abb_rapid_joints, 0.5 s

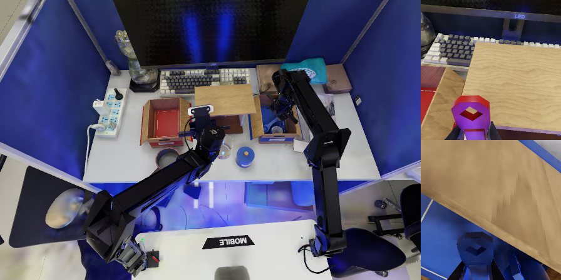R joints 7 145 139 -79 6 67, 504 -267 51, 6 -10 -99, -87 -49 0, 16. L joints -44 101 67 11 -44 -19, 438 59 199, 94 5 -33, 6 -100 3, 18. Camera 36 48 833, 44 -2 -90, -7 -100 -2
T_ROB_R: MoveAbsJ [6.7,144.7,139.0,-79.3,5.8,66.6], vmax, fine, tool0;
T_ROB_R: g_MoveTo 15.8;
T_ROB_L: MoveAbsJ [-43.8,101.4,67.2,10.5,-44.4,-18.8], vmax, fine, tool0;
T_ROB_L: g_MoveTo 17.5;

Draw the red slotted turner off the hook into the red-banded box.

T_ROB_R: g_MoveTo 0.0;
T_ROB_L: MoveAbsJ [-32.1,106.6,94.8,-45.4,-42.5,-54.3], vmax, fine, tool0;
T_ROB_L: g_MoveTo 0.0;
